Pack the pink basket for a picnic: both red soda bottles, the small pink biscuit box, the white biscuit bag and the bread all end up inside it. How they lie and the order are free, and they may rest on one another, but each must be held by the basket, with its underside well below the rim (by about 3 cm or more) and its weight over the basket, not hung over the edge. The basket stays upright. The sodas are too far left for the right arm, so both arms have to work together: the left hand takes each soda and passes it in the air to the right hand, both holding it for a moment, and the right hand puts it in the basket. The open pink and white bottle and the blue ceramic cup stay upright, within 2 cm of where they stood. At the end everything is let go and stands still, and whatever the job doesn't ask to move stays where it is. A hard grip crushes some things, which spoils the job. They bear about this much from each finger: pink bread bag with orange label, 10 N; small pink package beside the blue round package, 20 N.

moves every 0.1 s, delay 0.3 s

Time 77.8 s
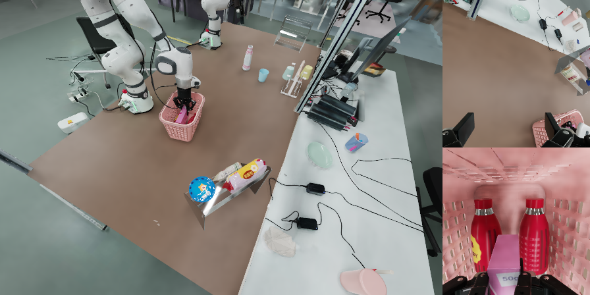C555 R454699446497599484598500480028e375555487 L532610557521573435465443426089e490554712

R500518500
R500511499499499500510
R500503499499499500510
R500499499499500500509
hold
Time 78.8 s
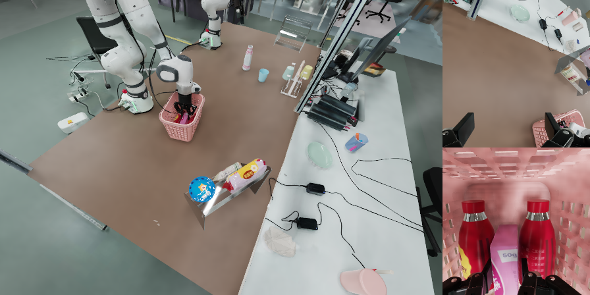C555 R454706445497598483598500480038e383555483 L532610557521573435465443426089e490554712

R498453501501499501513
R499450501501500500521
R498450502501500500512
R498452502501500501520
R498451501501500501513
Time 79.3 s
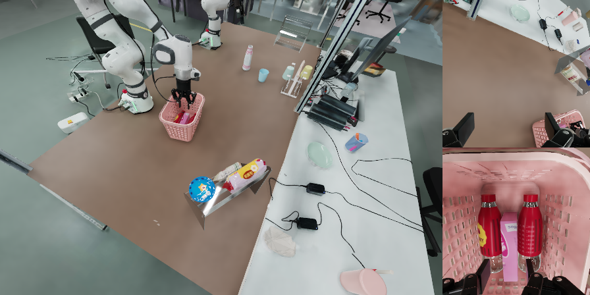C555 R454683445497598482598500480051e361556492 L532610557521573435465443426089e490554712

R499472501500500501510
R498492501
R499506501e498500494
Re497500494
hold
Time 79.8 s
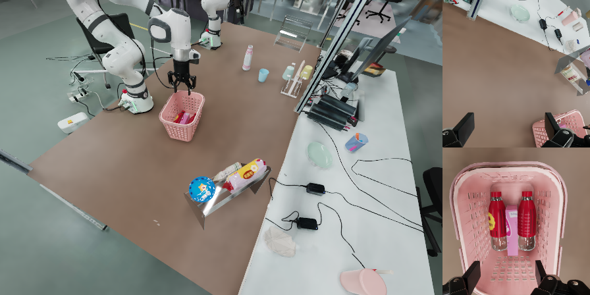C555 R454662446496598483598500480072e348560496 L532610557521573435465443426089e490554712

hold
hold
hold
hold
hold
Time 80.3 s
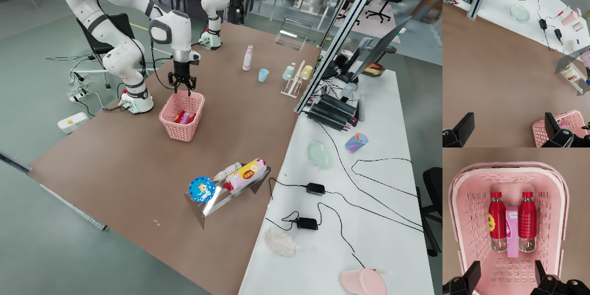C555 R454663446496598483598500480072e348560495 L532610557521573435465443426089e490554712

R502499499e500500499
R508495495501502499500e507497498
R518491489502504498500e518493495
R529488482503506498500e531490491
R537486475503508497500e541488488
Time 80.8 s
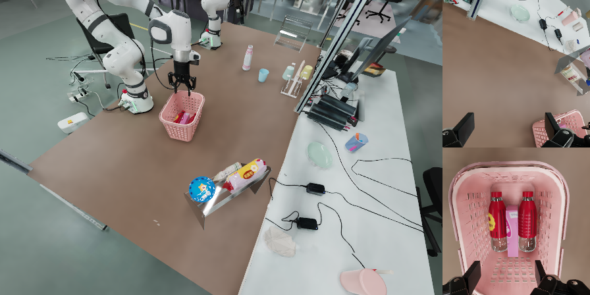C555 R455662445496598483598500480072e350560494 L532610557521573435465443426089e490554712

R543486468503510496500e547489484
R547487461503511496500e551492480
R550490455504512496500e556495474
R552493448504513496500e560500469
R551497442504513495500e559505466
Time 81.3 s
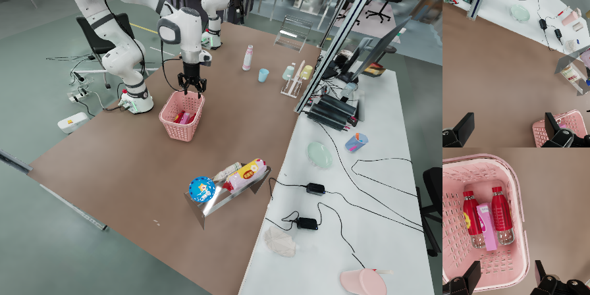C555 R471655433500599487594495465072e366556488 L532610557521573435465443426089e490554712

R549503438503513495500e557511462
R546509435503513495500e554517460
R540514433503513496500e550523458
R535517433503513495500e544527457
R529519437503512495500e538530459
